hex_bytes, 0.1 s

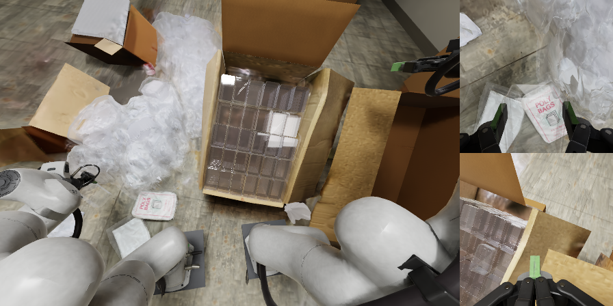R 549 301 460, -25 65 72, 94 0 33, 0. L -593 746 157, -18 97 17, 51 -5 86, 73. Camera 1110, 6 90 43, 100 -6 0

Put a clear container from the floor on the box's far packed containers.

800800800800800800FFD7EE9487767CF832893A0F
